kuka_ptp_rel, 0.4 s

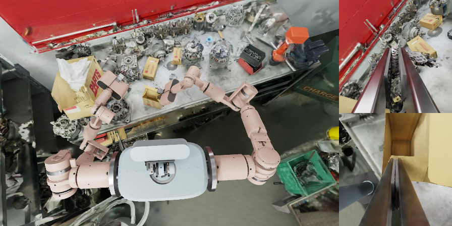R joints -27 86 28 -75 62 75 -12, 470 16 155, 16 48 -86, 94 -33 -1, 0. L joints 54 88 -53 -113 0 77 10, 583 214 303, 86 -32 -40, -50 -69 -52, 7. Camera -29 -20 1253, 34 -2 -94, -6 -100 0

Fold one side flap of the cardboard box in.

R: PTP_REL {A1 -0.29, A2 1.61, A3 0.00, A4 3.11, A5 -0.60, A6 -1.17, A7 -1.56}
L: PTP_REL {A1 9.68, A2 2.38, A3 -3.54, A4 0.95, A5 6.90, A6 -13.84, A7 -4.65}
L: GRIP(0.0)
